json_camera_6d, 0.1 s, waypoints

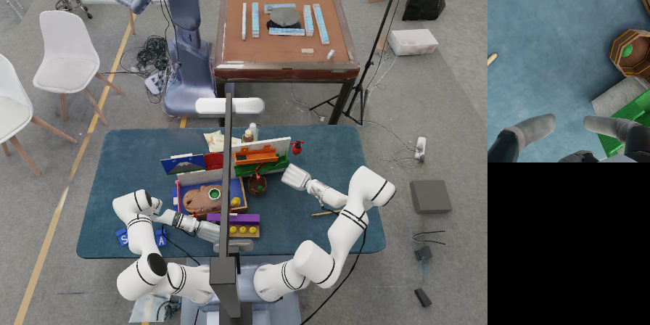R 203 87 1210, 3 29 96, -86 -48 17, 26, tips 2 97 122, -13 120 150, -15 79 83, -30 81 74, -49 81 77. L -97 282 1250, 29 10 95, 81 50 -30, 41, tips 6 89 127, 26 126 147, 27 71 84, 38 80 72, 51 86 60. Camera 1290, 0 -52 -85
{"right": {"position": [0.203, 0.087, 1.210], "rotation": [-0.512, 0.827, -0.234, -0.859, -0.483, 0.170], "gripper": 0.026, "thumb": [0.002, 0.097, 0.122], "index": [-0.013, 0.120, 0.150], "middle": [-0.015, 0.079, 0.083], "ring": [-0.030, 0.081, 0.074], "little": [-0.049, 0.081, 0.077]}, "left": {"position": [-0.097, 0.282, 1.250], "rotation": [0.511, -0.858, -0.062, 0.811, 0.504, -0.298], "gripper": 0.041, "thumb": [0.006, 0.089, 0.127], "index": [0.026, 0.126, 0.147], "middle": [0.027, 0.071, 0.084], "ring": [0.038, 0.080, 0.072], "little": [0.051, 0.086, 0.060]}}

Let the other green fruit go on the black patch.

{"right": {"position": [0.203, 0.087, 1.210], "rotation": [-0.513, 0.825, -0.236, -0.858, -0.485, 0.168], "gripper": 0.026, "thumb": [0.002, 0.097, 0.121], "index": [-0.013, 0.120, 0.150], "middle": [-0.015, 0.079, 0.083], "ring": [-0.030, 0.081, 0.074], "little": [-0.049, 0.081, 0.077]}, "left": {"position": [-0.099, 0.286, 1.250], "rotation": [0.516, -0.854, -0.064, 0.805, 0.509, -0.305], "gripper": 0.041, "thumb": [0.005, 0.090, 0.126], "index": [0.026, 0.126, 0.147], "middle": [0.027, 0.071, 0.084], "ring": [0.038, 0.080, 0.072], "little": [0.051, 0.086, 0.060]}}
